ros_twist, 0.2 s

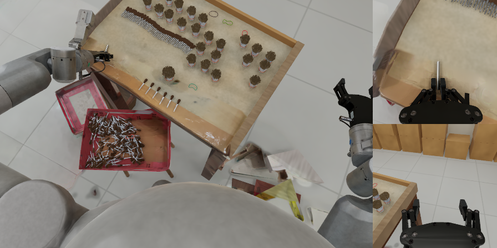R 568 -231 199, 95 15 -27, 16 -99 1, 69. L 465 528 12, 62 17 -76, 27 -96 0, 7. Camera 114 41 791, 29 13 -95, 42 -91 0

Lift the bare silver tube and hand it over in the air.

right_twist: {linear: {x: 0.000, y: 0.000, z: 0.000}, angular: {x: 0.00, y: 0.00, z: 0.00}}
right_gripper: {position: 0.069}
left_twist: {linear: {x: 0.000, y: 0.000, z: 0.000}, angular: {x: 0.00, y: 0.00, z: 0.00}}
left_gripper: {position: 0.005}
